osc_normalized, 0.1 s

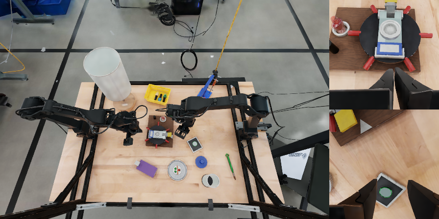R 6 -104 103, -16 1 -99, 85 -51 -14, 31. L -7 147 101, -2 -65 -76, -100 2 1, 0. Camera -253 6 932, 41 1 -91, 1 -100 -1

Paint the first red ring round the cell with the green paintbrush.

[-0.043, -0.077, -0.005, -0.031, 0.022, -0.062, 0.19, 0.000, 0.000, 0.000, 0.000, 0.000, 0.000, 1.00]
